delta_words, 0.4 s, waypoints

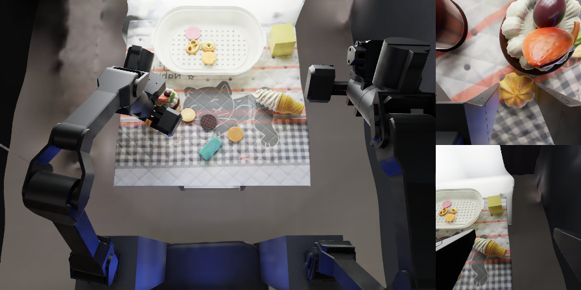R 255 572 332, 2 64 77, 100 0 -2, 86. L -166 830 345, 8 99 14, 88 0 -48, 37. Camera 862, 1 95 31, 100 -1 0

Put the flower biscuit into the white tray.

R right 0 tipaway 0 L left 6 up 100 near 20 tipaway 0 close 6
